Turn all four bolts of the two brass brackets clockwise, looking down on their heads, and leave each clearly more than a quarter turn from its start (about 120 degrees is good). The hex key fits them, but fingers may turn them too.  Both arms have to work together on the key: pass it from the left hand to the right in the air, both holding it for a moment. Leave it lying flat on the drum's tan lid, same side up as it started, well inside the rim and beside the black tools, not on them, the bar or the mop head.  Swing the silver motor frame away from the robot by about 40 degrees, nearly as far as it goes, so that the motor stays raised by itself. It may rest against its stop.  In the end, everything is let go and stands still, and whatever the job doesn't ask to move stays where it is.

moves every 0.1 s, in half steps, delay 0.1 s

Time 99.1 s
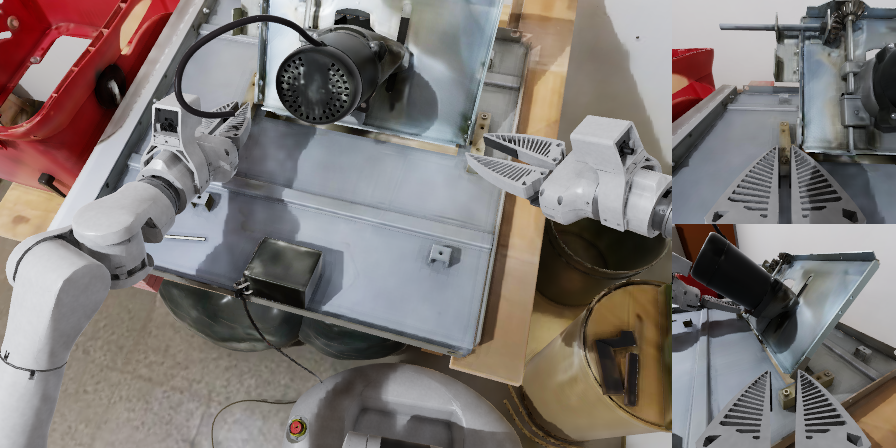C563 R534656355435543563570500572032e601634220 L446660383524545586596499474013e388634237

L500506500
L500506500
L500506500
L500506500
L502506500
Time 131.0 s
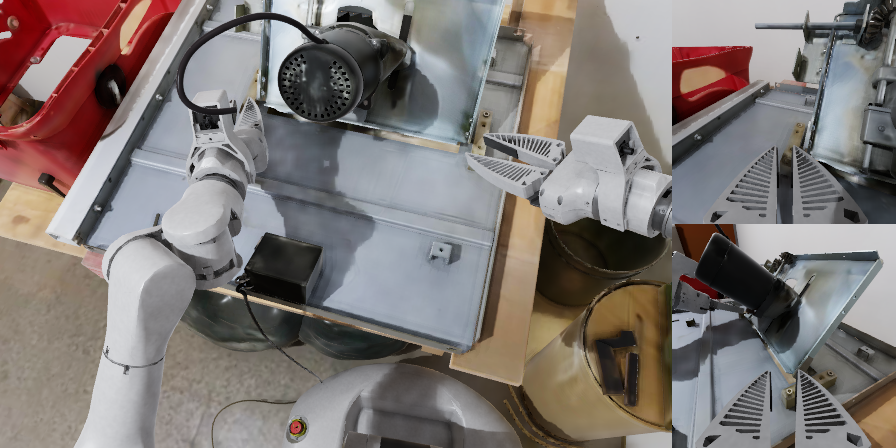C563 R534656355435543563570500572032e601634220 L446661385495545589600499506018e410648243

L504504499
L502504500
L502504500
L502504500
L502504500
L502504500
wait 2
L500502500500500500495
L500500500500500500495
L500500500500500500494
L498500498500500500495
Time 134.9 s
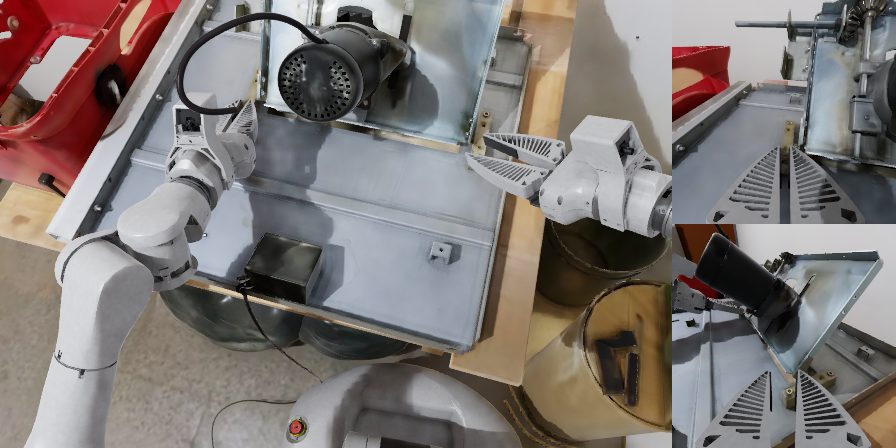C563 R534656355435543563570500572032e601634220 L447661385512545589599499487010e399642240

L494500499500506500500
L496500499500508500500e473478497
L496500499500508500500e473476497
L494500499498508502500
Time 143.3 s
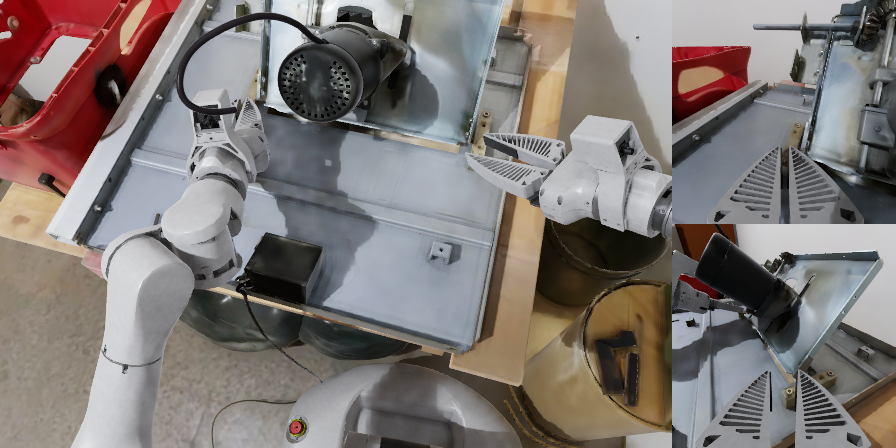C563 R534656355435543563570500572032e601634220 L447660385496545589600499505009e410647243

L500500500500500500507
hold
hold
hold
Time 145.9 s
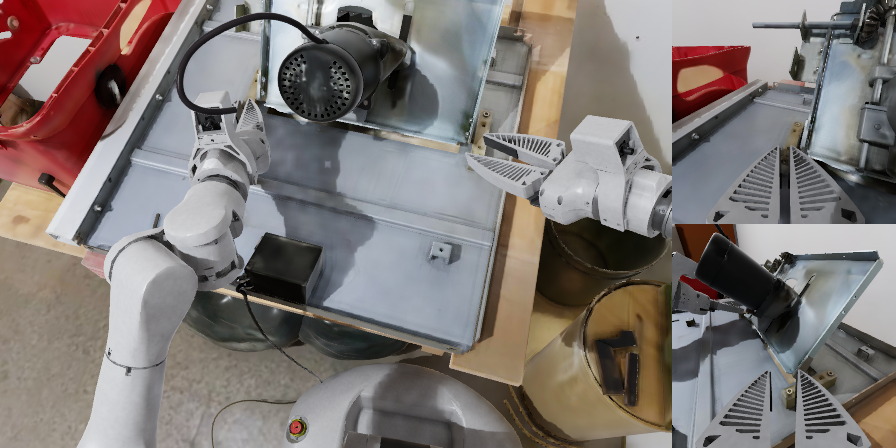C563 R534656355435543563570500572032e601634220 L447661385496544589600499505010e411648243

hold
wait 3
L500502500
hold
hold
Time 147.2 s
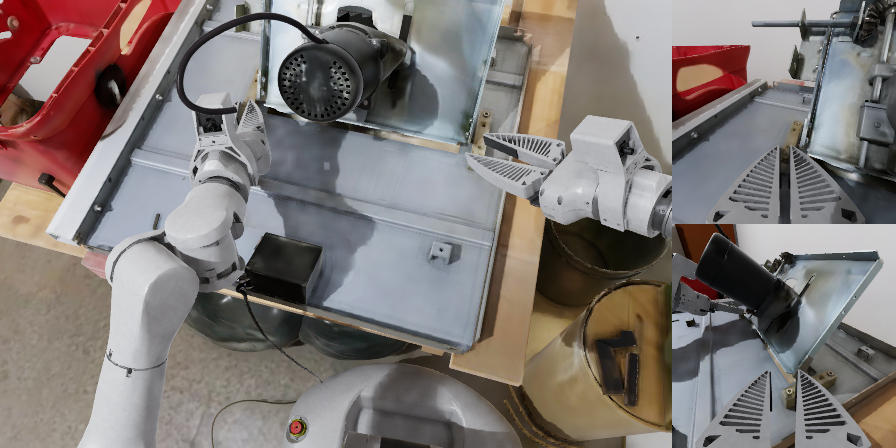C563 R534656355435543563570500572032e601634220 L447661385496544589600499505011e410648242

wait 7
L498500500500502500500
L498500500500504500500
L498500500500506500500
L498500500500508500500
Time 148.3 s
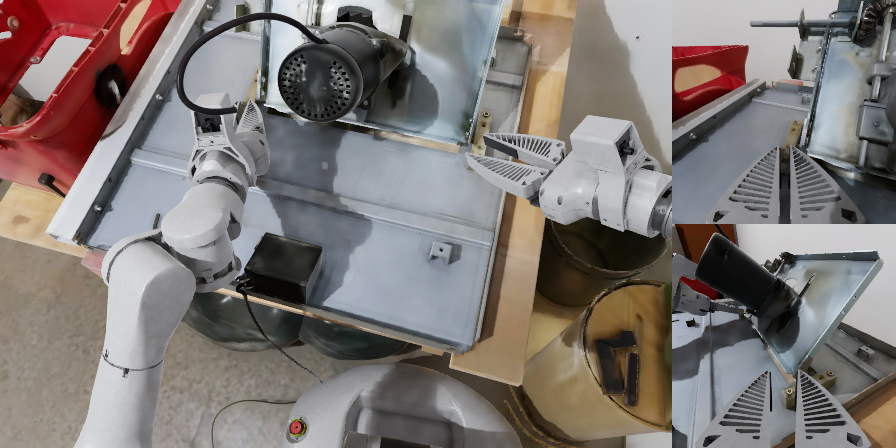C563 R534656355435543563570500572032e601634220 L447661385497544590600499504011e410648242

L500498500500508500500
L500498498500508500500
L500498498500508500500
L498498498500508500500
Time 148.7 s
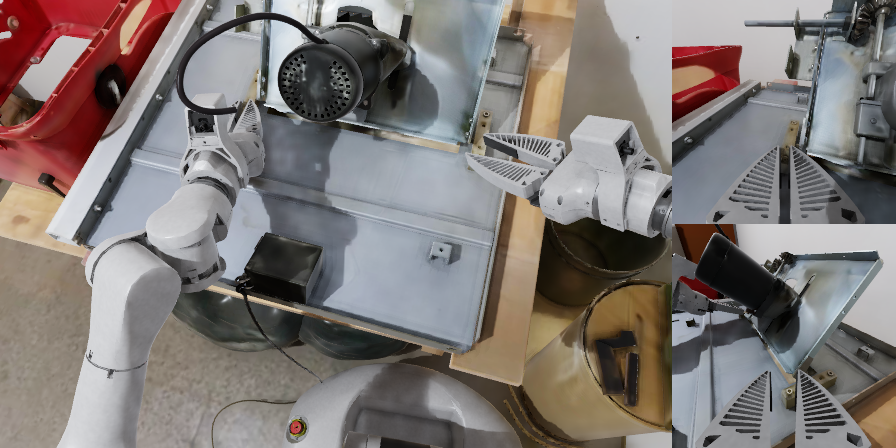C563 R534656355435543563570500572032e601634220 L447661385503544590600499497011e405646241

L498498498500508500500
L500498500500508500500
L500498500500508500500
L498498500500510500500e471480495
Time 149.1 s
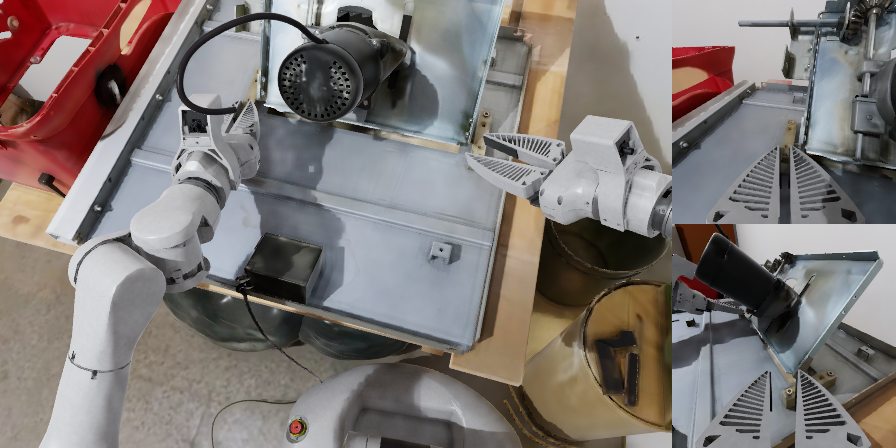C563 R534656355435543563570500572032e601634220 L447661385507544589600499492010e402644241

L498498500500510498500e471480495
L498498500500508498500
L500498500500508500500
L500498500500508500500
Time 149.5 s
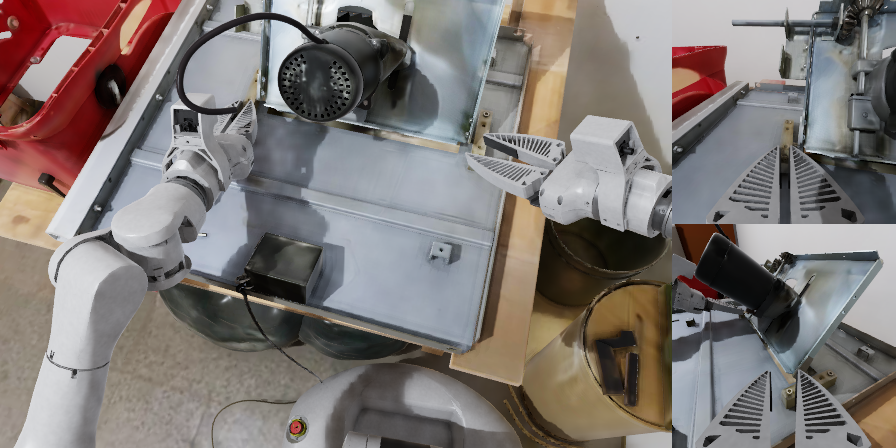C563 R534656355435543563570500572032e601634220 L447661385514545588599499485010e397641240

L498498500500508500500
L500498500500508500500
L500498500500508500500
L500498500502510498500
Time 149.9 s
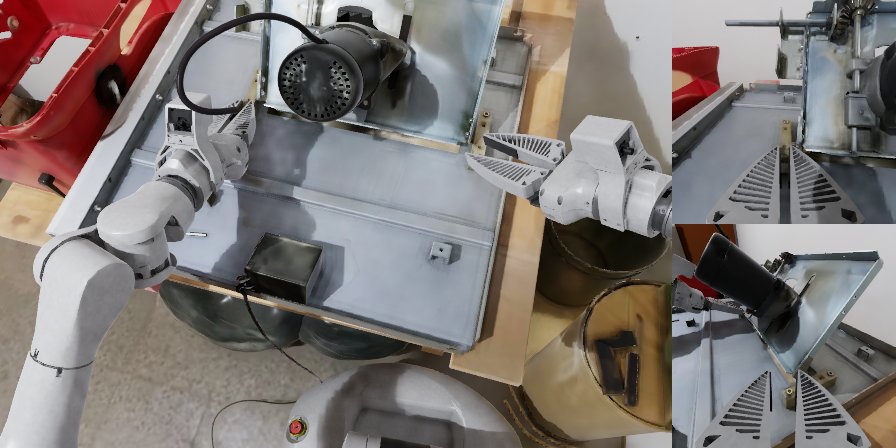C563 R534656355435543563570500572032e601634220 L448661385519545587598500479010e393638239

L500498500502510498500
L500500500500508500500
L500500500500508500500
L498498500500508500500
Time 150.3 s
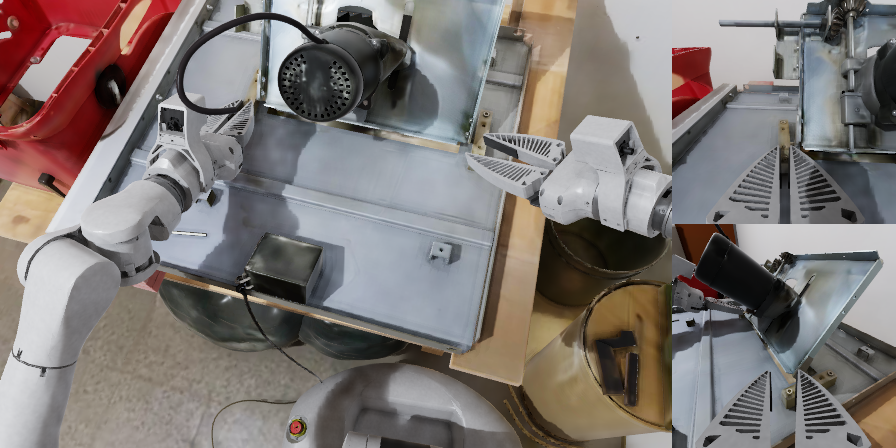C563 R534656355435543563570500572032e601634220 L448661385525544586596499473010e390635238

L498498500500508500500
L500500500500510500500
L500498500500510500500
L498498500500506500500
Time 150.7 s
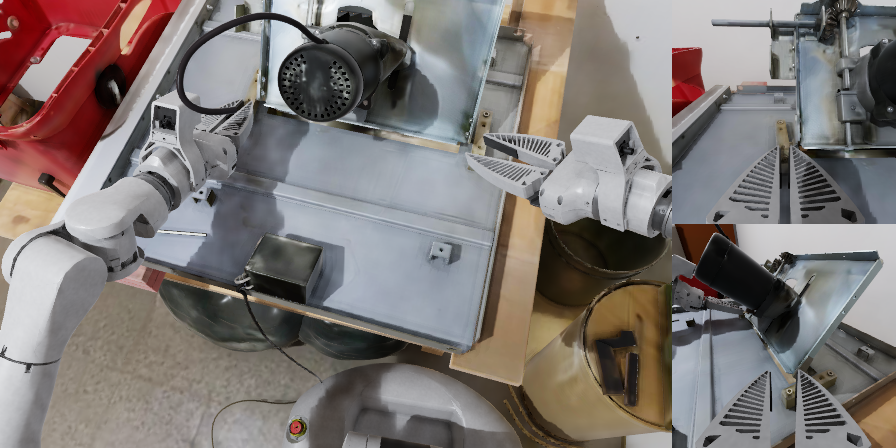C563 R534656355435543563570500572032e601634220 L448661385531544584594499466010e387632238

L498498500500506500500
hold
hold
hold
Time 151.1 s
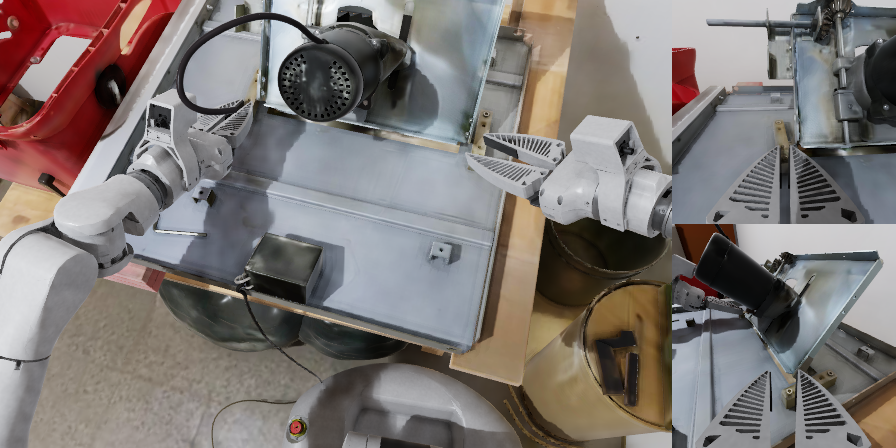C563 R534656355435543563570500572032e601634220 L448661385534544583593499463010e386630238

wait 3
L500500500500502500505
L500500500500502500505
hold
hold
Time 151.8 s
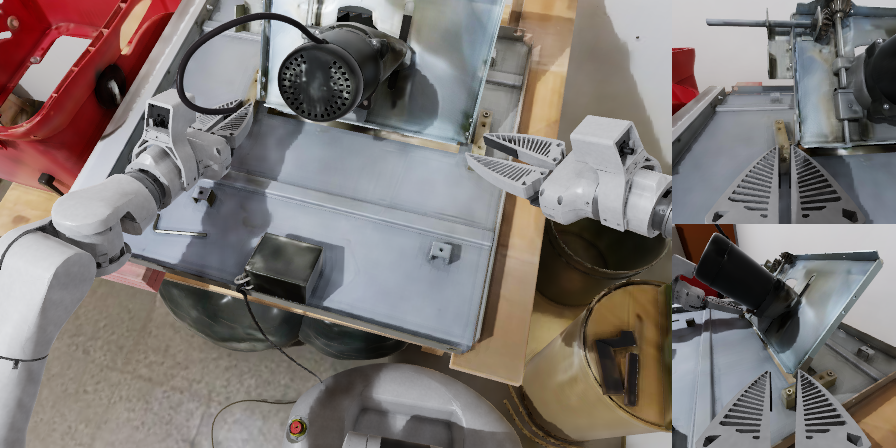C563 R534656355435543563570500572032e601634220 L447661385534544583593499462013e385629238

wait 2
L500498500500498500500
hold
L502500498500494500500
L502498498500492500500
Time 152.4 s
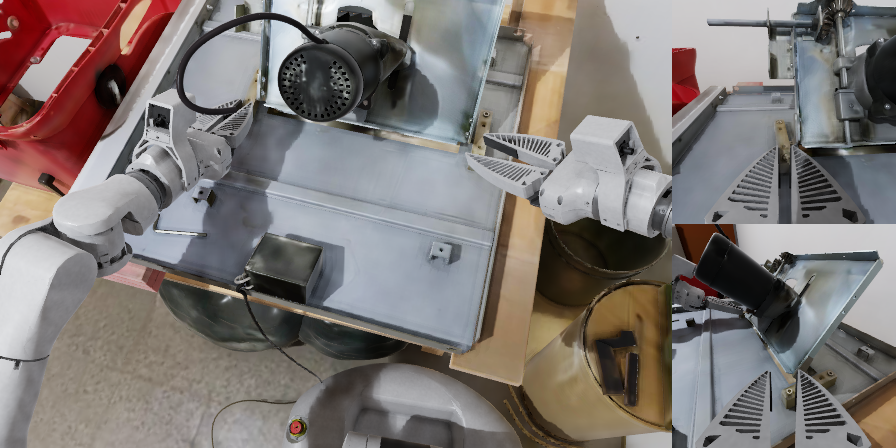C563 R534656355435543563570500572032e601634220 L447661385533544583593499464014e386630238

L502498498500490500500
L502500498500488498500
L502500498500488498500
L502500498500488500500
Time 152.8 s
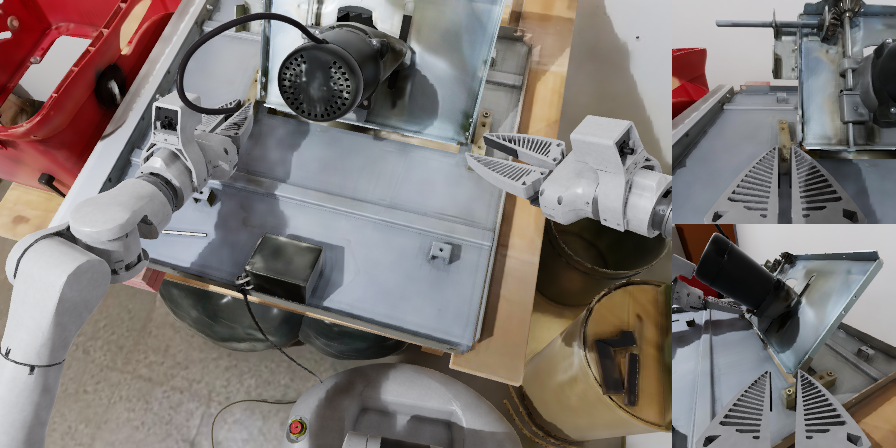C563 R534656355435543563570500572032e601634220 L447661385527544586596499471014e389634238

L502500498500488500500
L502500500500488500500
L502500500500488500500
L502498498500488498500
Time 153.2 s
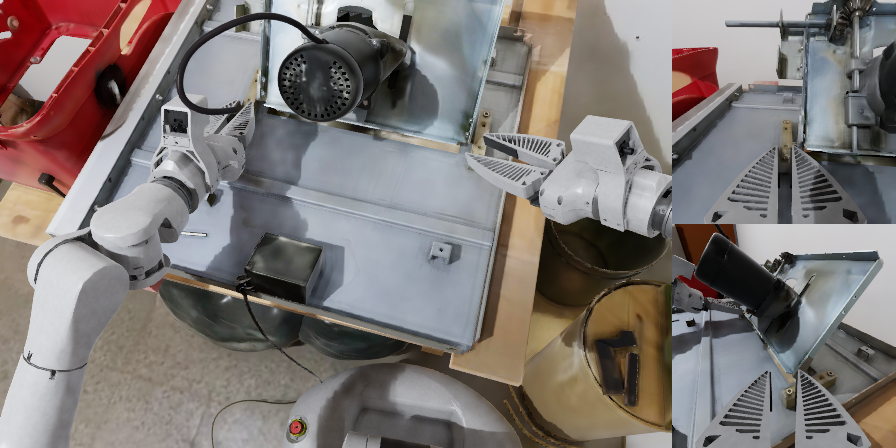C563 R534656355435543563570500572032e601634220 L447661385519544588598499479015e393638238

L502498498500486498500
L502498500498486500500
L502498500498488500500
L502498500500488500500
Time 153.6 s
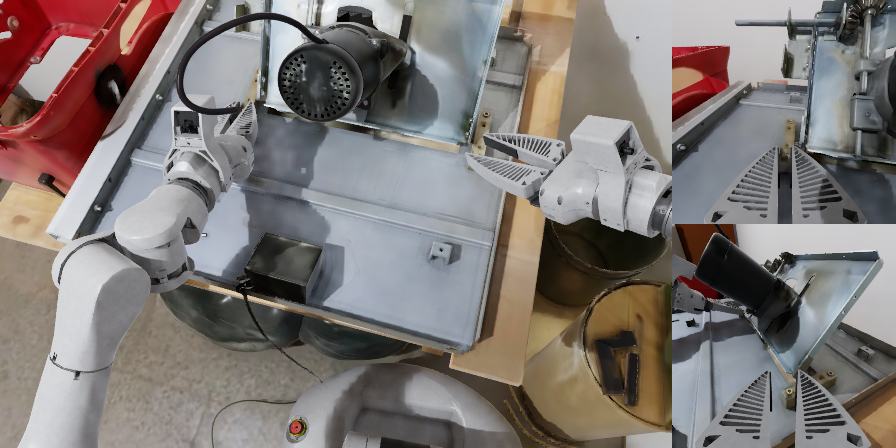C563 R534656355435543563570500572032e601634220 L447662385511545589599499488015e398642240

L502498500502488500500
L502498500500488500500
L502496500500488500500
L502494500500488500500
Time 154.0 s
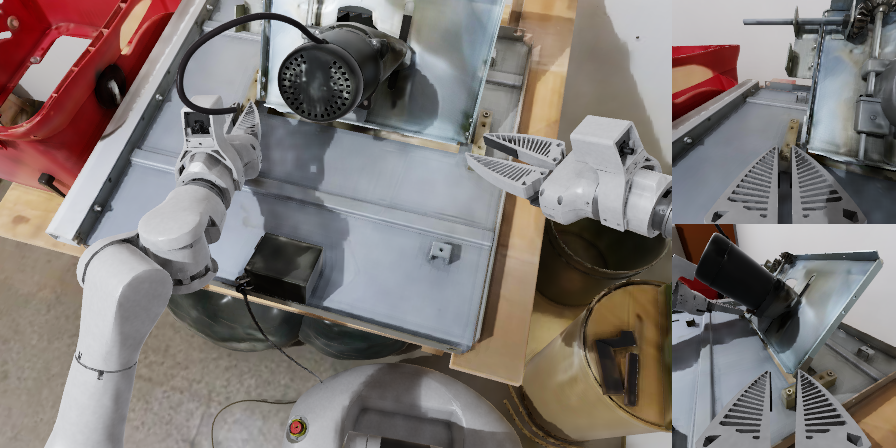C563 R534656355435543563570500572032e601634220 L447662385503545589600499497015e404645241

L502496500500490500500
L502496500500492500500
L502498500500494500500
L502500500500494500500
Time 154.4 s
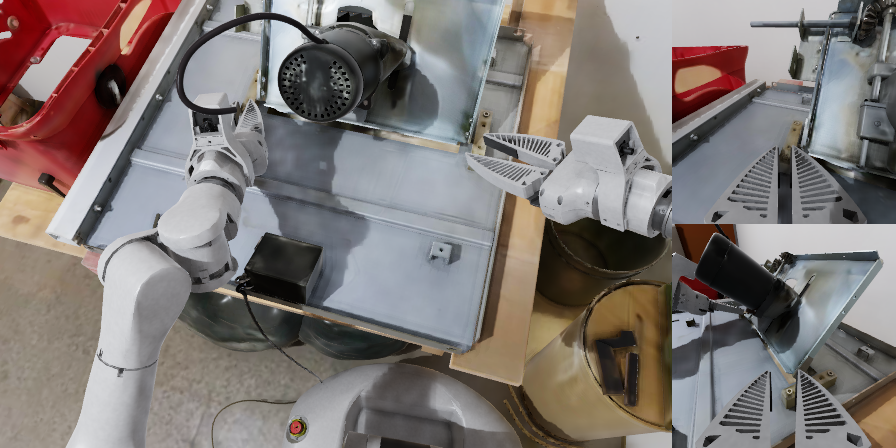C563 R534656355435543563570500572032e601634220 L447661385497544590600499503015e408647242

L500502500500496500495
L502500500500500498495
L500498500500500498495
L498498498500500500495
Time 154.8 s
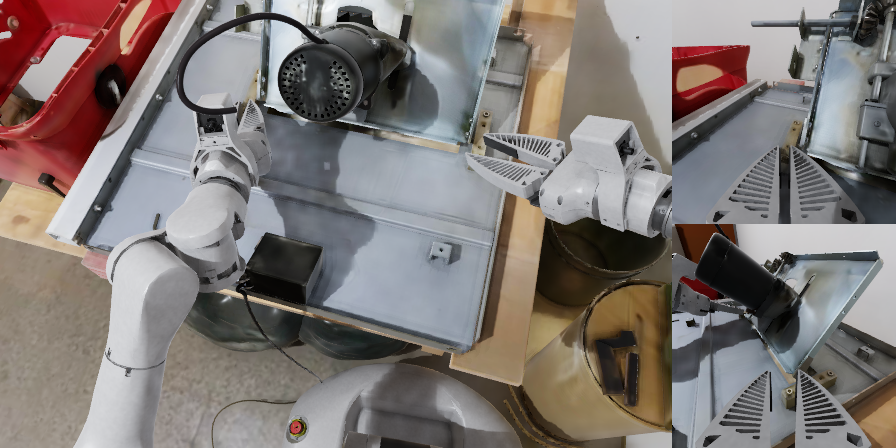C563 R534656355435543563570500572032e601634220 L447661385496544589600499505011e410648243

L498498498500500500495
L500498498500500500506
hold
hold
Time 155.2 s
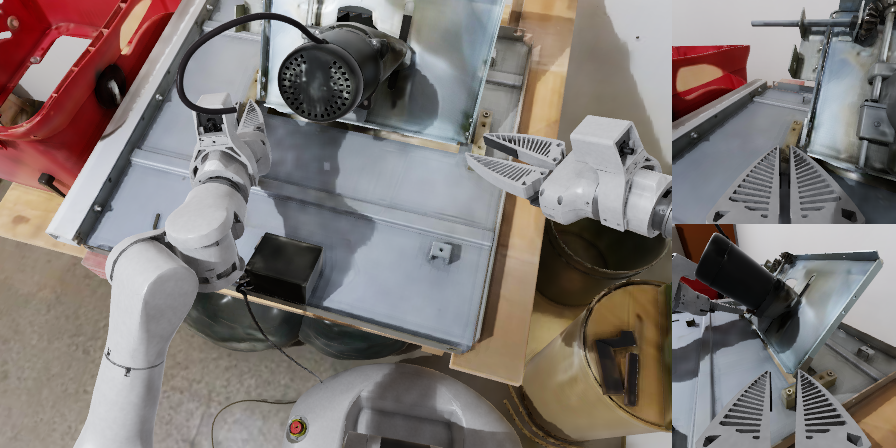C563 R534656355435543563570500572032e601634220 L447661385496545589600499505011e410648243

hold
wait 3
L500498498500504500500
L500498498500506500500
L500498498500508500500
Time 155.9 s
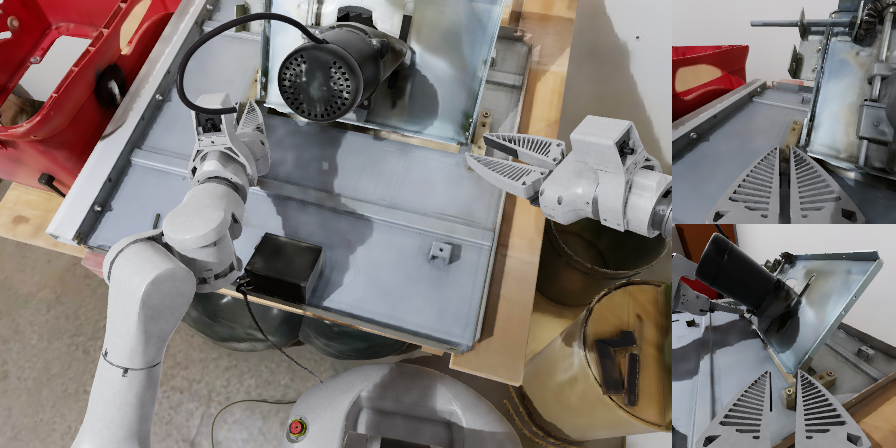C563 R534656355435543563570500572032e601634220 L447661385497545589600499503011e409647242

L500498498500508500500
L500498498500508500500
L500498498500510500500
L500498498500510500500
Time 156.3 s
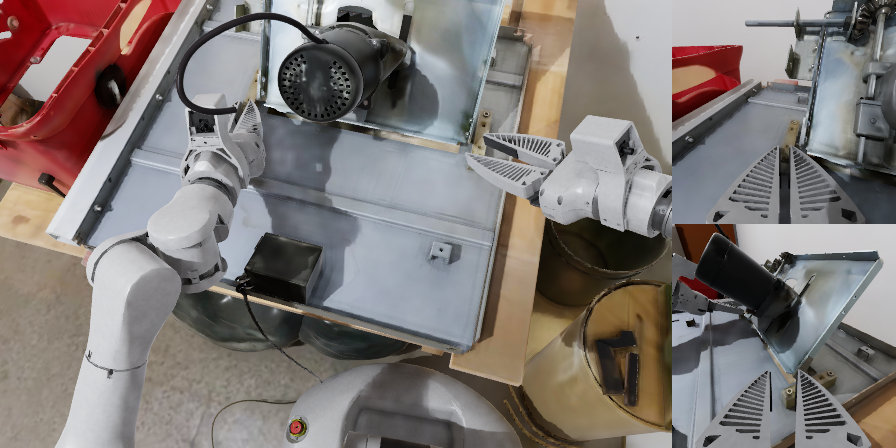C563 R534656355435543563570500572032e601634220 L447661385503545589600499498011e405646242

L500498498500508500500
L500498498500508500500
L500500500500500500500
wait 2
L500500498
L499500496
L499500496
hold
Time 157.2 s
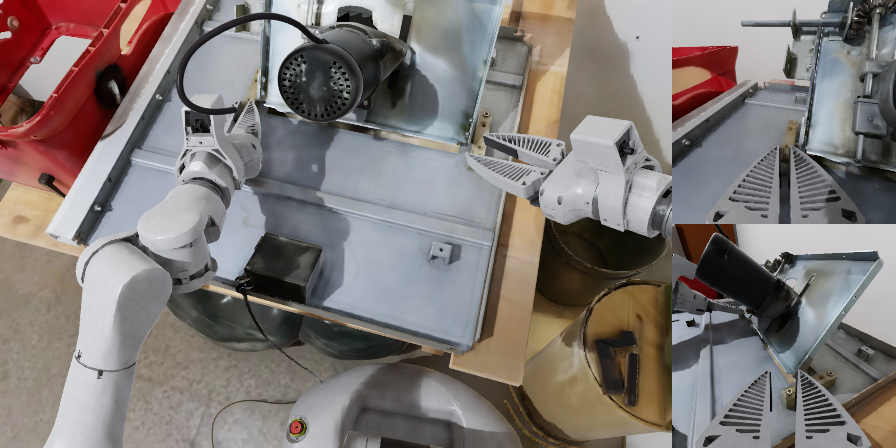C563 R534656355435543563570500572032e601634220 L447661385505544589600499495011e403645241

hold
L500500500
hold
L500500498
L499500496
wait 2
L502500498500502500500
L502500498500504500500
L500500498500506500500
L500500498500506500500
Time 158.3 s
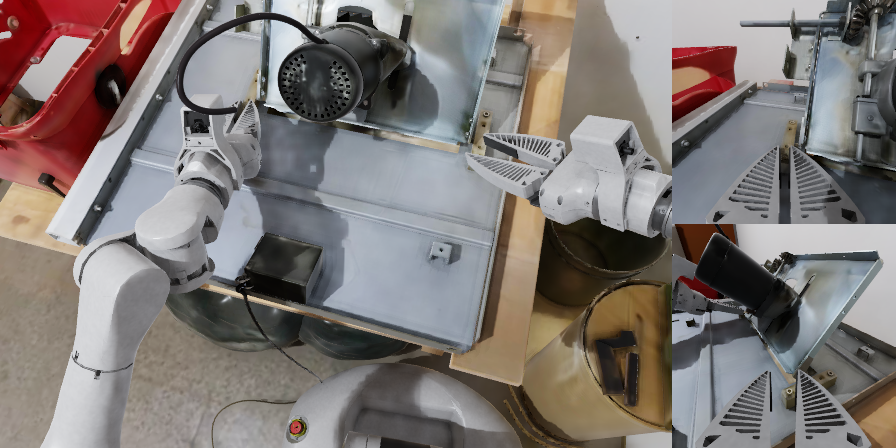C563 R534656355435543563570500572032e601634220 L447661385506544589600500493011e402644241

L502500498500506500500
L502500498500506500500
L500500498500508498500
L500500498500508498500
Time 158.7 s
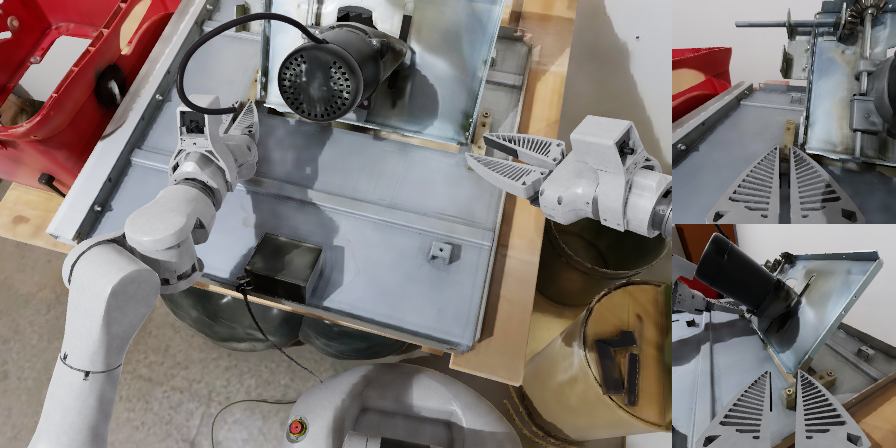C563 R534656355435543563570500572032e601634220 L447661385510544589599500489011e399642240

L500500498500508500500
L500500498500506500500
L500500498500506500500
L502500498498508500500
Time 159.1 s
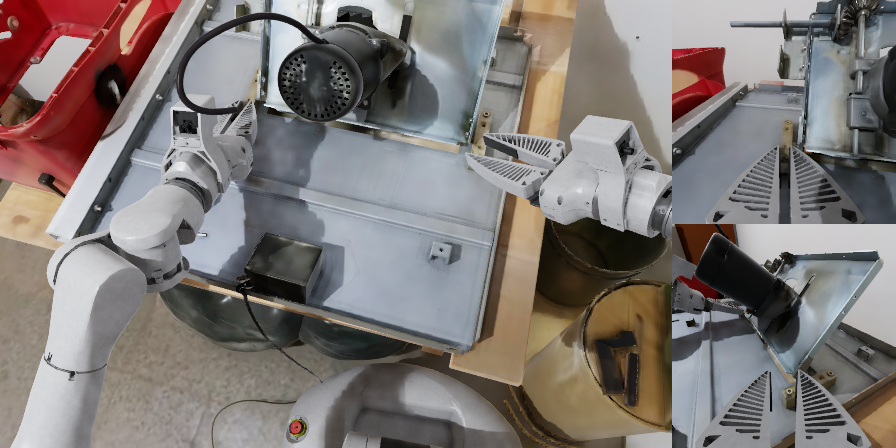C563 R534656355435543563570500572032e601634220 L448661385515544589599500484011e396640239

L500500498498508500500
L500500498500508498500
L502500498500506498500
L500500498500506500500
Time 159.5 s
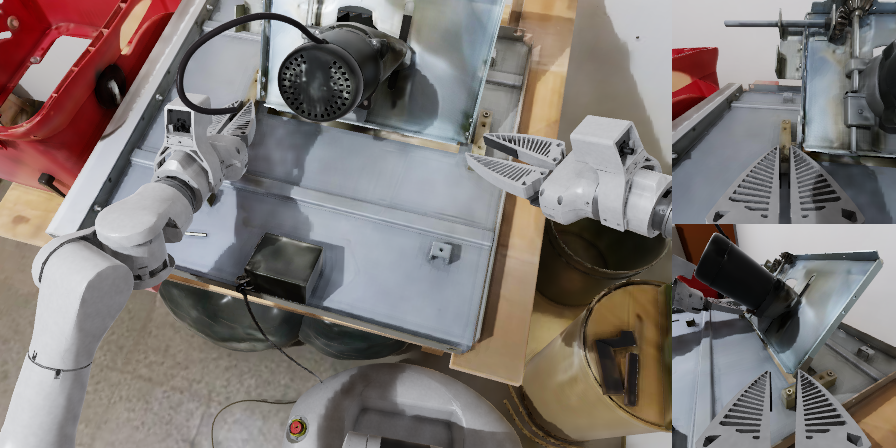C563 R534656355435543563570500572032e601634220 L448661385520544588598500478011e393638239

L502500498500508500500
L500500498500508500500
L500500498500508500500
L500500498500506500500
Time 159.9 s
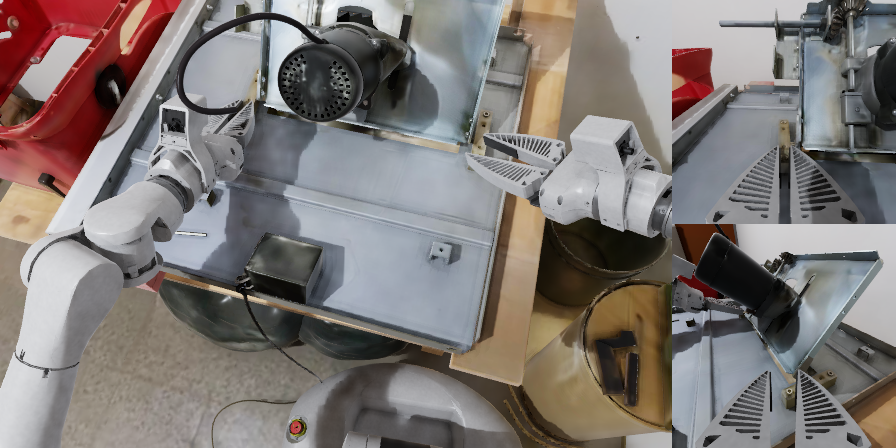C563 R534656355435543563570500572032e601634220 L448661385523544587597500474011e391636238

L500500498500506500500
L502500498500508500500
L502500498498508500500
L500500498498508498500
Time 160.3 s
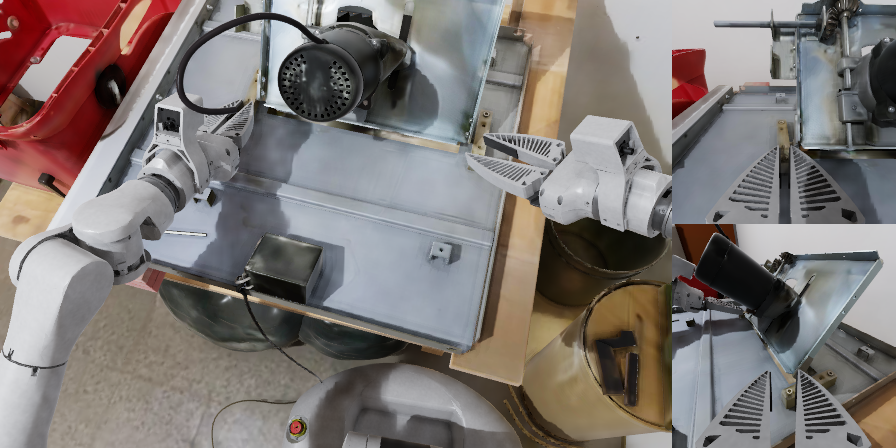C563 R534656355435543563570500572032e601634220 L448661385528544585595500469011e388633238

L500500498500508498500
L502500498500506500500
L502500498500506500500
L500500498500506500500
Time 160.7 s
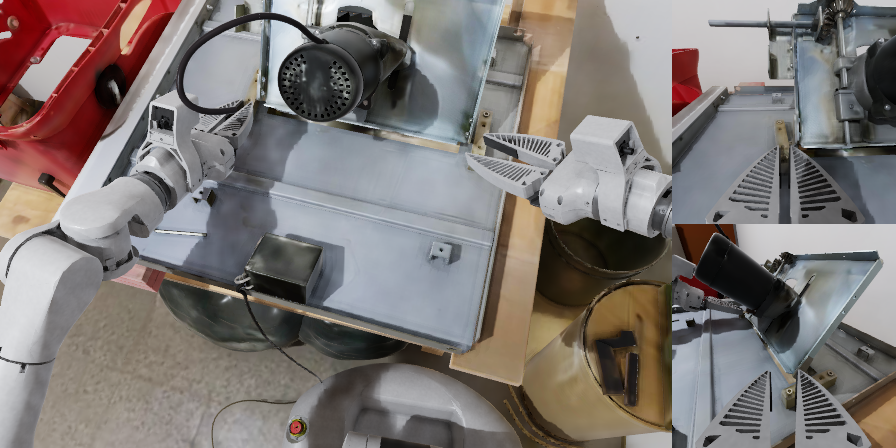C563 R534656355435543563570500572032e601634220 L448661385532544584593499464011e386631237

L500500498500506500500
hold
hold
hold
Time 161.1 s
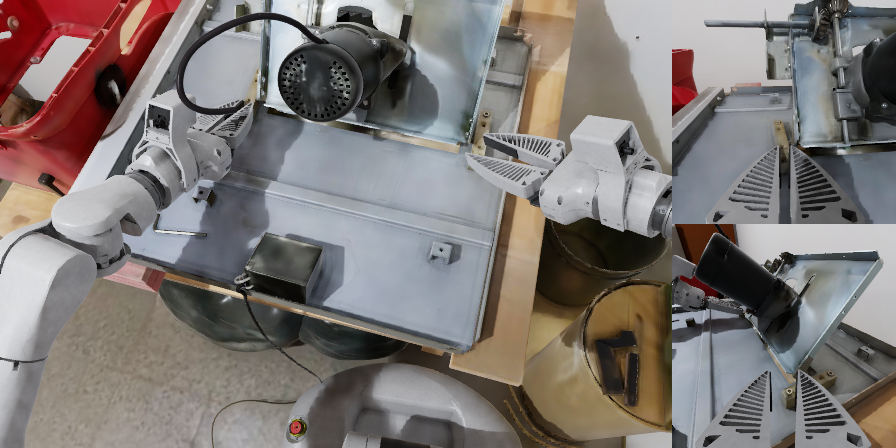C563 R534656355435543563570500572032e601634220 L448661385535544583592499462011e385629237

hold
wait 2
L502500498500502500514
L502500498500502500505
hold
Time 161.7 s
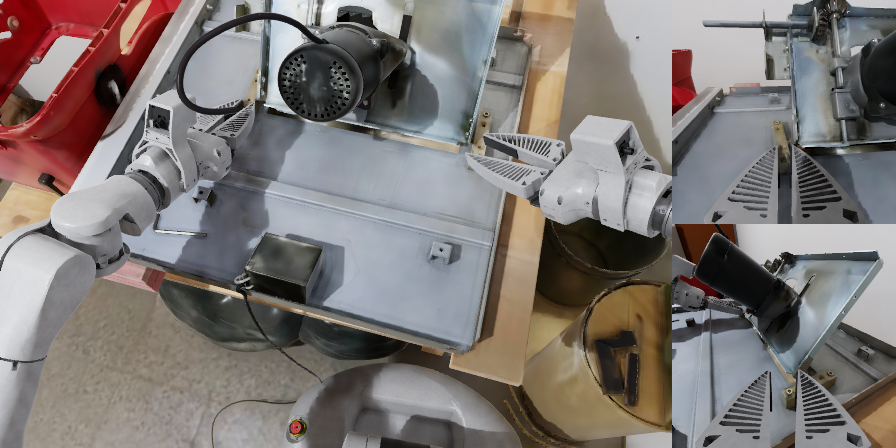C563 R534656355435543563570500572032e601634220 L448661385535544583592499461016e385629237

hold
hold
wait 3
L498500500500496500500
L498500500500494500500
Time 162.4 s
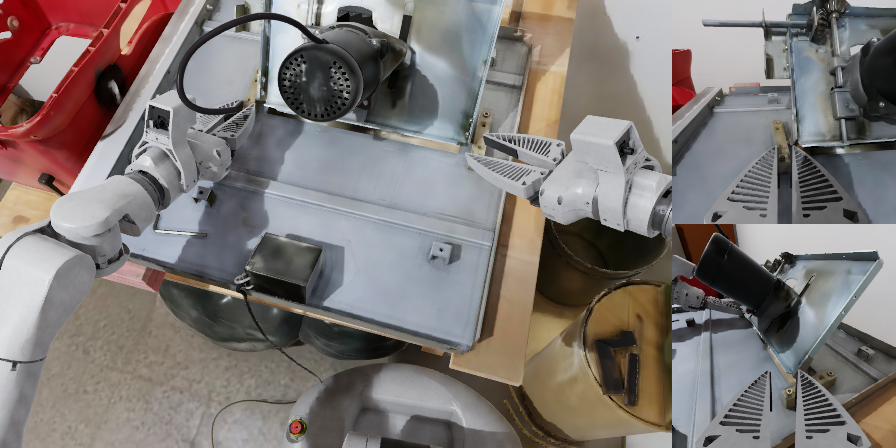C563 R534656355435543563570500572032e601634220 L448661384536544582592499461016e385629237

L504500497498494500500
L505500495498490498500
L506498497500488498500
L506498499500488500500
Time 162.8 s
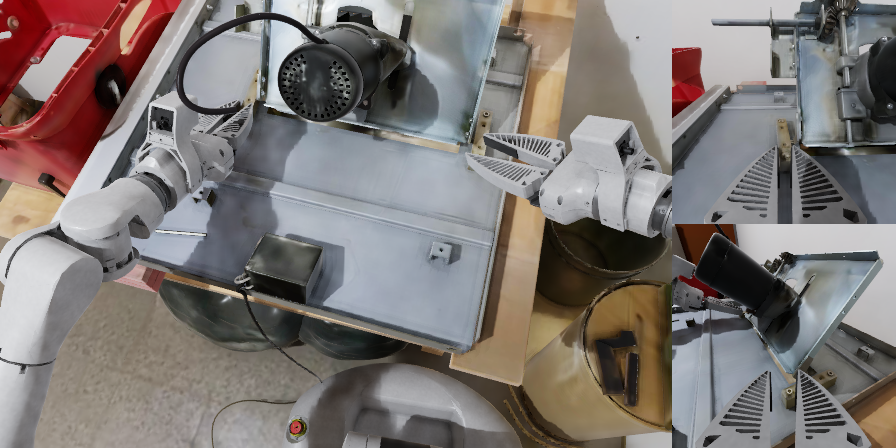C563 R534656355435543563570500572032e601634220 L447662385530544585594500467016e387632237

L506500497500488500500
L506500497500488500500
L506500499500490498500
L506500499500490498500
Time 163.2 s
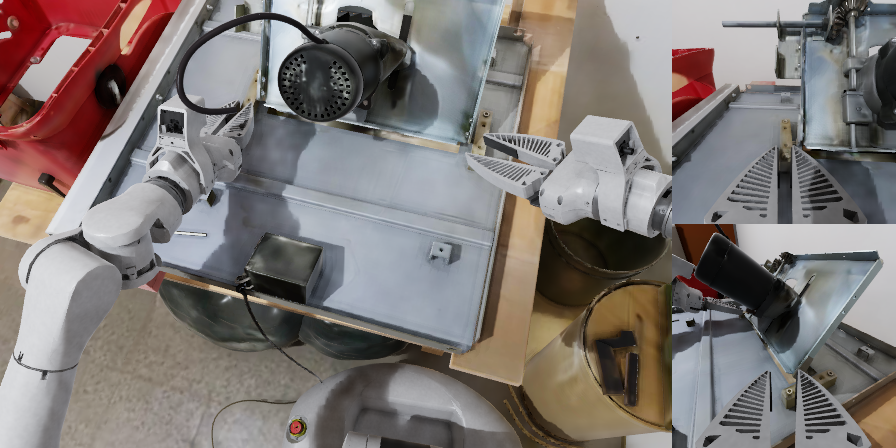C563 R534656355435543563570500572032e601634220 L447661385522544587597500476016e391636238

L506498499500488500500
L506498499500488500500
L506498499500488500500
L506498499500488500500
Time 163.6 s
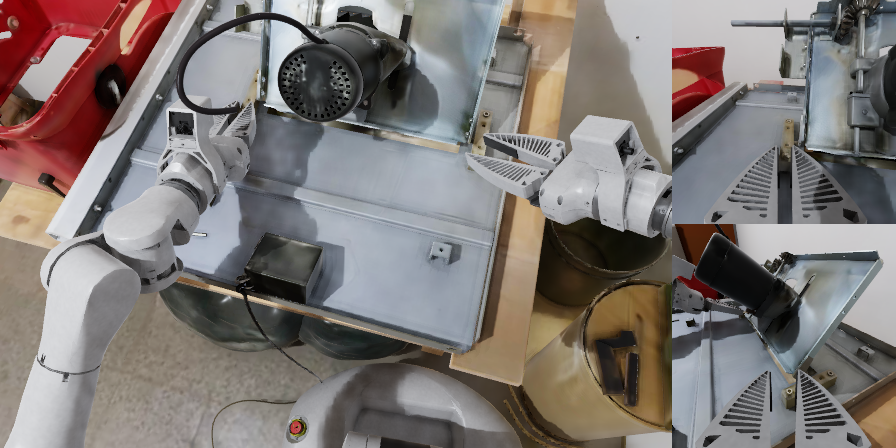C563 R534656355435543563570500572032e601634220 L447662385515544589599500484016e395640239

L506498499500488500500
L506498499500490500500
L506496499500490500500
L504496499500488500500
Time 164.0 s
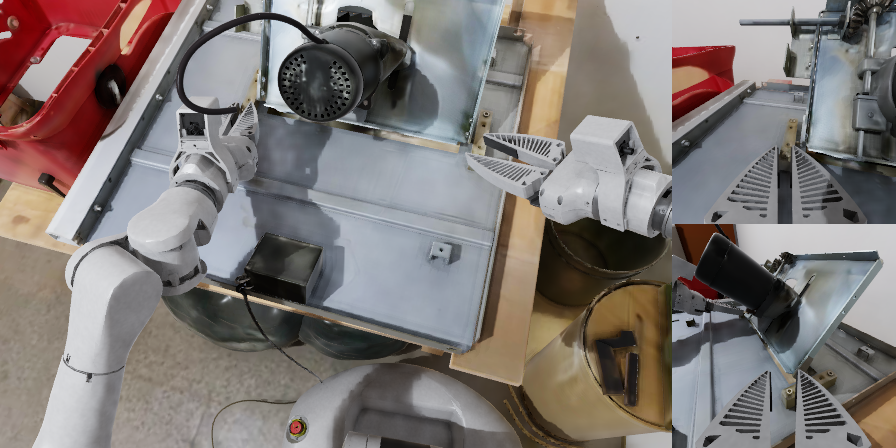C563 R534656355435543563570500572032e601634220 L447662384507544589600500493016e401644240

L504496499500488500500
L506496501500490500500
L506496501500492500500
L504498499500494498500
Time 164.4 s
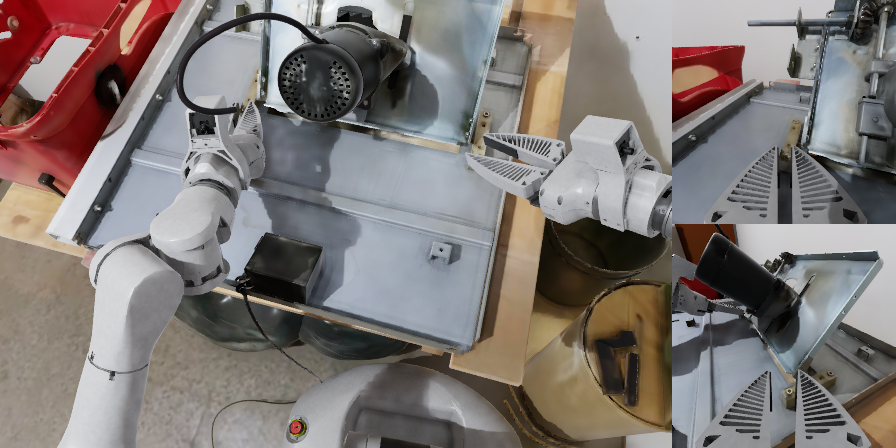C563 R534656355435543563570500572032e601634220 L447662385500544590600500500016e406646241

L502500500
L502500500500498500495
L500498500500498502495
L502498500500498500495
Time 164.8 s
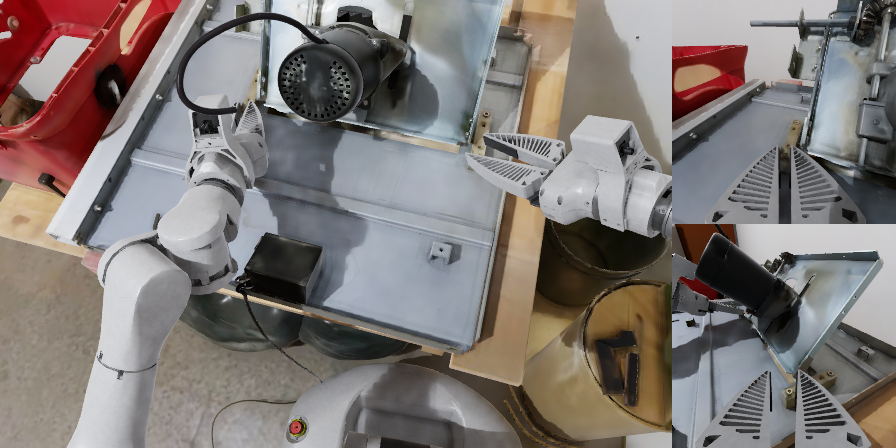C563 R534656355435543563570500572032e601634220 L447662384498544590600499503012e408647242

L500498500500498500495
L500498500500500500495
L500498500500500500495
L500498500500500500507
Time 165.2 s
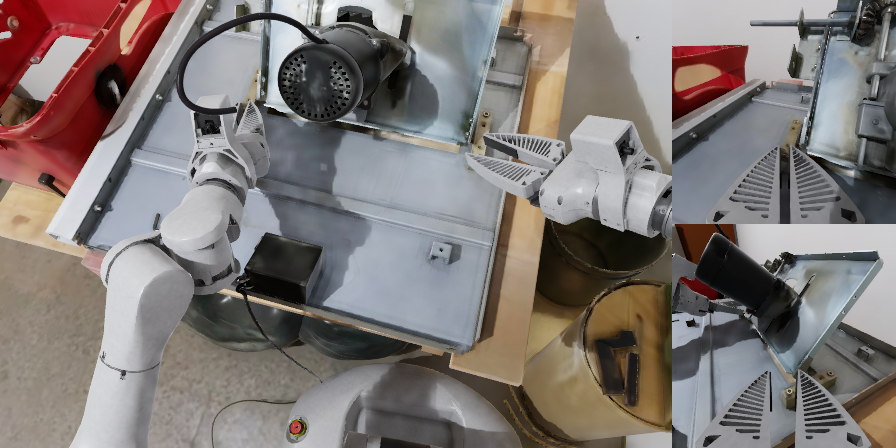C563 R534656355435543563570500572032e601634220 L447662384498544590600499503010e408647242

hold
hold
hold
hold
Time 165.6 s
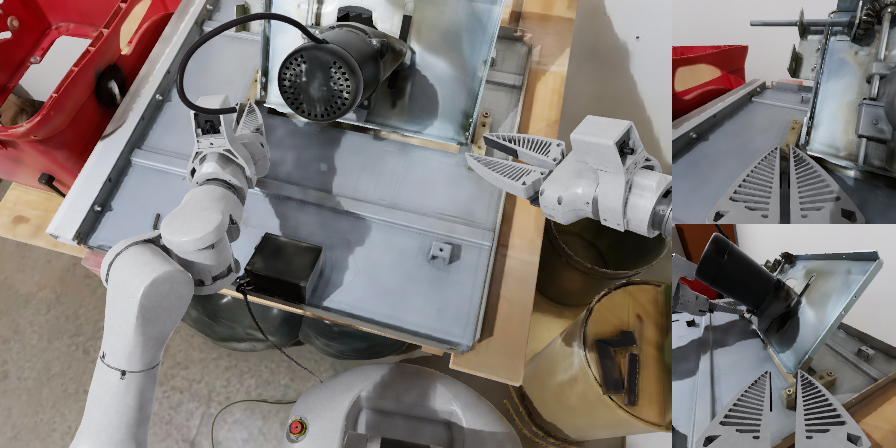C563 R534656355435543563570500572032e601634220 L447662384498544590600499503010e408647242

L500498500500502500500
L500498500500504500500
L500498500500506500500
L500498500500506500500
L500498500500508500500
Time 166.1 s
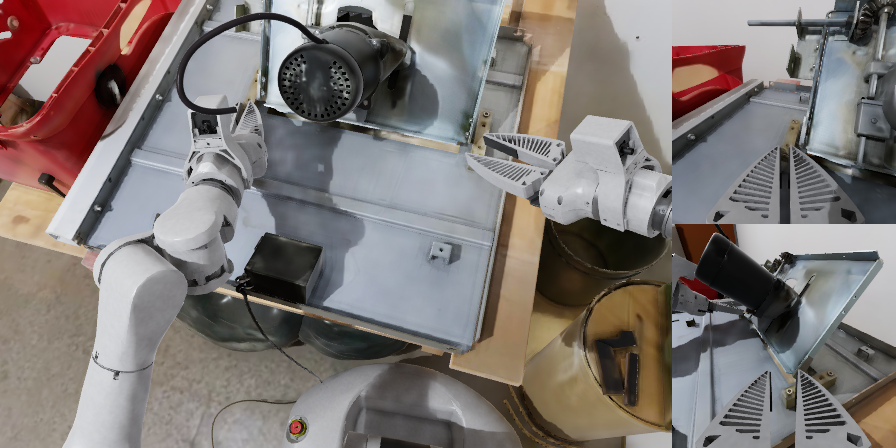C563 R534656355435543563570500572032e601634220 L447662384500544590600499500010e406647241

L500498500500508500500
L500498500500508502500
L500498500500508500500
L500498500500508500500
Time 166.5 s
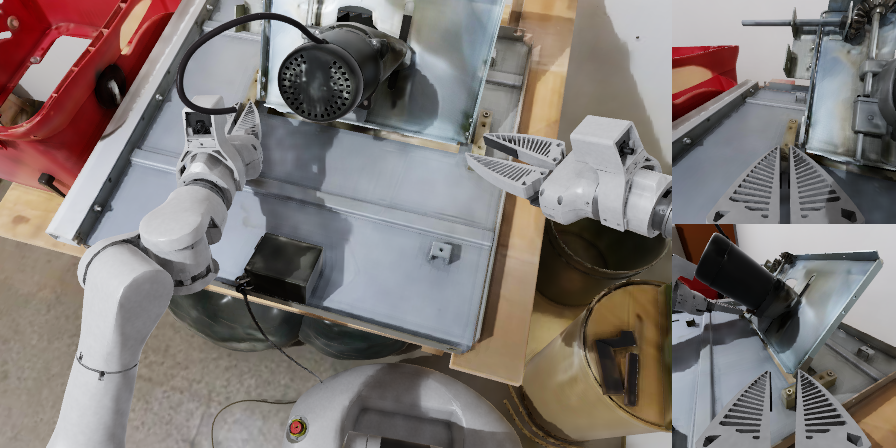C563 R534656355435543563570500572032e601634220 L447662384504545589600499495010e403645241

L500498500500508500500
L500498500500508500500
L500498500500508500500
L500498500502508500500
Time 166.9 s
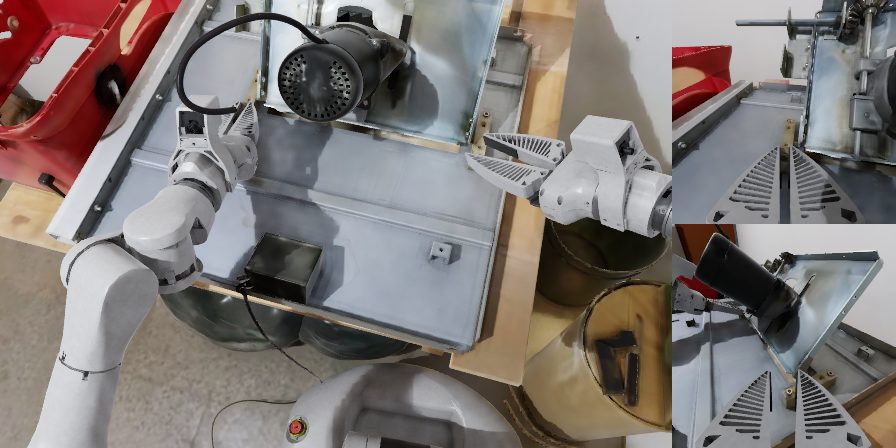C563 R534656355435543563570500572032e601634220 L447662384510545589599500489010e399643240

L500498500502508500500
L500498500500506500500
L500498500500506500500
L500498500500508500500
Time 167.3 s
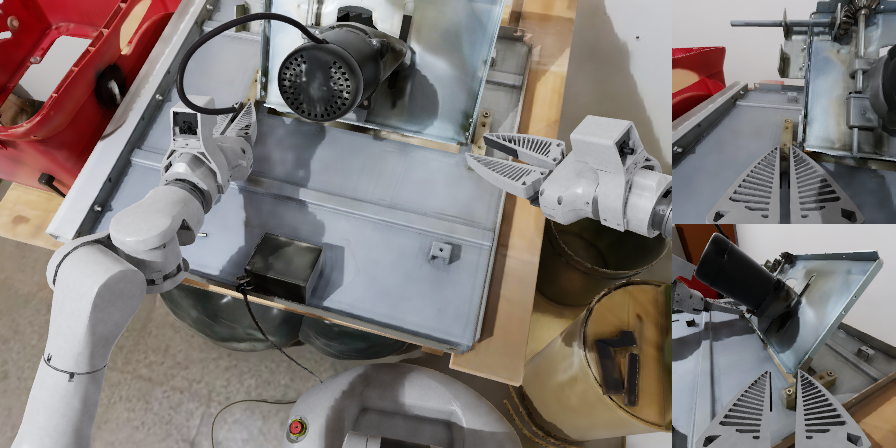C563 R534656355435543563570500572032e601634220 L447662384515544588599500484010e396640239

L500498500500508500500
L500498500500508500500
L500498500500508498500
L500498500500508498500
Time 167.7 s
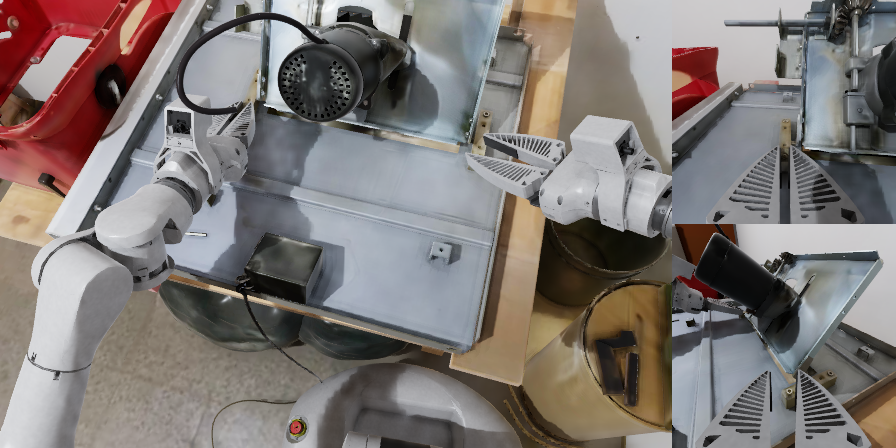C563 R534656355435543563570500572032e601634220 L447662384520544587598500478010e393638238

L500498500500508500500
L500498500500508500500
L500498500500508500500
L500498500500508500500
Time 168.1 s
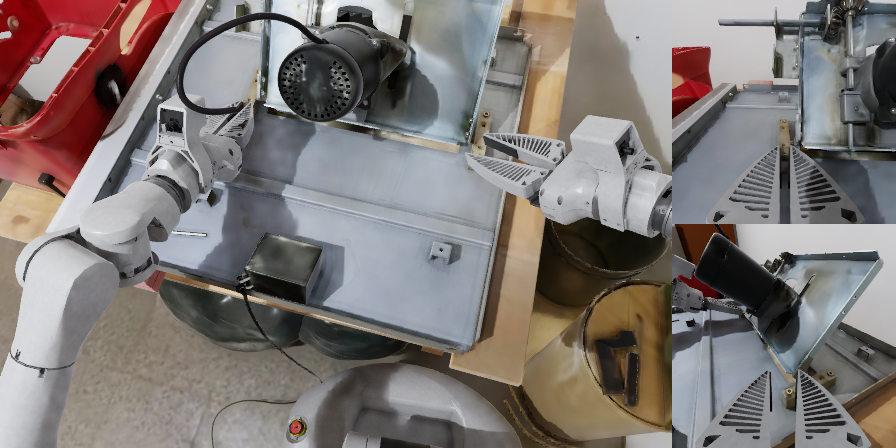C563 R534656355435543563570500572032e601634220 L448662384525545586596499472010e390635238

L500498500500508500500
L500498500502508500500
L500498500502506500500
L500498500500504500500
